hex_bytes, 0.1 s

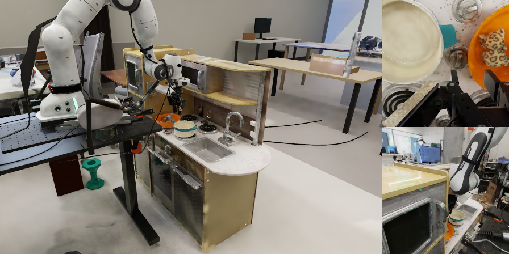R -81 524 1443, 4 100 9, -69 -4 72, 38. Camera 718, 0 40 92, 100 0 0

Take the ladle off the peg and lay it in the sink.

7E976A8148A478185EAA7
